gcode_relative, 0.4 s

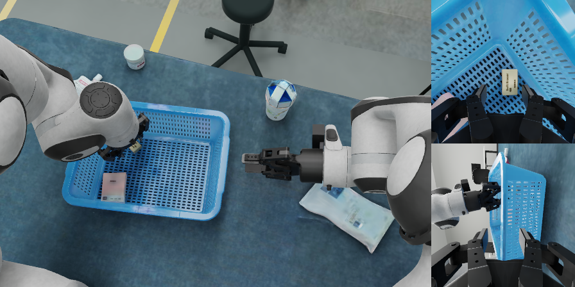R 397 -62 115, -13 97 -19, 3 -19 -98, 44. L 401 237 47, 17 8 -98, 85 -52 10, 50. Camera 18 -76 1033, 40 10 -91, 24 -97 0

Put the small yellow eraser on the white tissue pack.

T1 G91 G1 X0.0 Y0.0 Z0.0 A0.0 B0.0 C0.0 S44.0
T2 G91 G1 X0.4 Y0.4 Z-3.8 A0.0 B0.0 C0.0 S50.2
